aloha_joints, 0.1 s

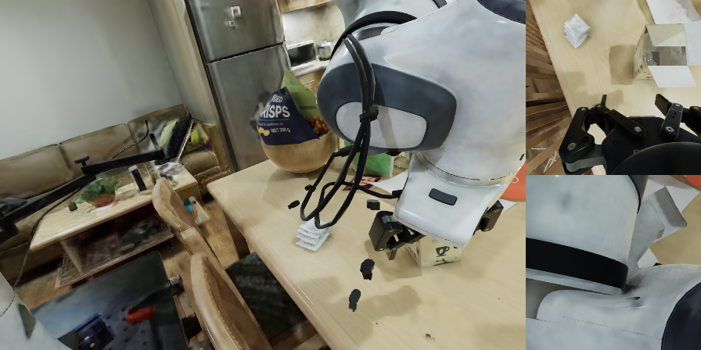R joints -27 29 5 -123 43 145 57, 543 -140 93, 18 39 -90, 89 -45 -2, 88. Camera 229 -387 416, 35 85 -39, 86 -46 -23
[-0.464, 0.505, 0.096, -2.139, 0.746, 2.528, 1.000, 1.00]

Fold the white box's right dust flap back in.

[-0.480, 0.554, 0.114, -2.078, 0.772, 2.515, 0.975, 1.00]
